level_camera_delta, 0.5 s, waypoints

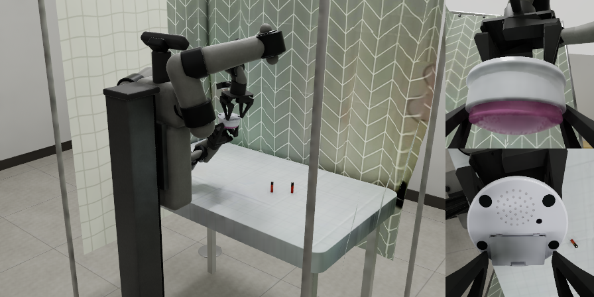R 44 516 1762, -10 99 9, 81 3 58, 62. L 25 552 1785, 47 -76 -45, -70 -1 -71, 79. Camera 824, 0 34 94, 100 0 0

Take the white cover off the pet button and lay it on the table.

R498504499500499501484 L500501502499500501488
